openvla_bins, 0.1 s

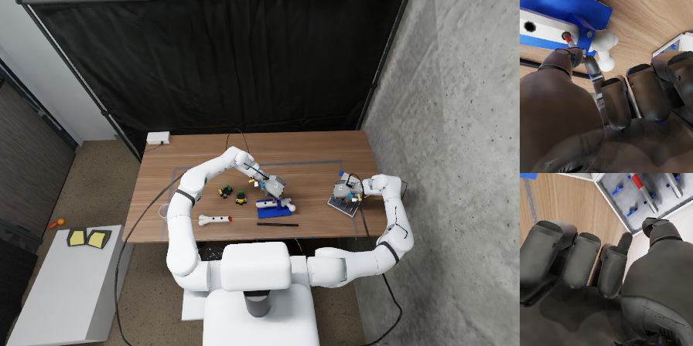R 429 140 1455, 28 31 91, 82 42 -39, 19, tips -59 -149 230, -57 -175 231, -30 -144 134, -9 -147 131, 10 -154 123. L 75 128 1412, 7 32 95, 98 15 -13, 4, tips -55 161 218, -55 174 221, -30 153 127, -9 155 123, 10 161 115. Camera 1392, -1 -54 -84

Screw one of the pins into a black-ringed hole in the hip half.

133 128 133 126 131 125 48 128 128 128 128 128 128 128 128 128 128 128 128 128 128 128 128 128 127 128 128 128 0 128 128 128 128 128 128 128 128 128 128 128 128 128 128 128
